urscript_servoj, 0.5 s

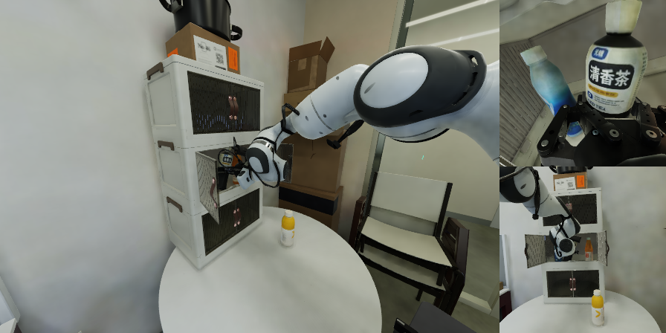R joints -14 40 20 -84 131 155 49, 879 63 392, 90 39 -16, 32 -88 -34, 66. Camera 164 339 612, 82 -51 -25, -53 -85 -1
servoj([-0.2471, 0.7026, 0.3471, -1.4652, 2.2811, 2.7003, 0.8606])
rq_move(67)

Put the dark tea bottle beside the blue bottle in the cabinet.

servoj([-0.1119, 0.6663, 0.2320, -1.5063, 2.5354, 2.7174, 0.3678])
rq_move(181)
